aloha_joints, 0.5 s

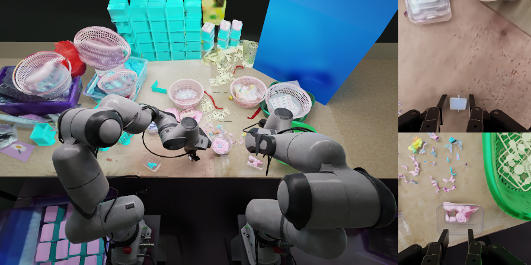R joints -8 -19 4 -164 3 145 12, 350 -331 129, 0 0 -100, -34 -94 0, 31. L joints 19 31 -48 -138 50 150 -14, 389 27 12, 1 0 -100, -85 -53 0, 33. Camera -142 -14 1146, 52 0 -85, 0 -100 0
[0.332, 0.537, -0.843, -2.402, 0.875, 2.617, -0.238, 0.38, -0.144, -0.326, 0.077, -2.865, 0.057, 2.536, 0.211, 0.35]

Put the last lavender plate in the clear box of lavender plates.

[0.487, 0.463, -0.997, -2.426, 0.748, 2.553, -0.101, 0.11, -0.144, -0.326, 0.077, -2.865, 0.057, 2.536, 0.211, 0.34]
